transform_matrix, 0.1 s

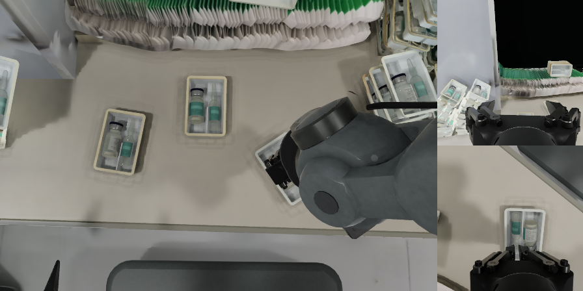R 447 -93 19, 28 6 -96, -58 81 -12, 10. L 289 208 222, 94 -16 -30, -16 -99 0, 89. Camera 288 -3 714, 23 1 -97, 1 -100 -1
right matrix: -0.766 -0.579 0.279 0.447 -0.589 0.806 0.057 -0.093 -0.259 -0.120 -0.958 0.019; gripper: 0.010
left matrix: 0.292 -0.165 0.942 0.289 -0.052 -0.986 -0.156 0.208 0.955 -0.003 -0.297 0.222; gripper: 0.089

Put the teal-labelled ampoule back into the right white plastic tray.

right matrix: -0.765 -0.579 0.281 0.448 -0.588 0.807 0.059 -0.092 -0.261 -0.120 -0.958 0.019; gripper: 0.023
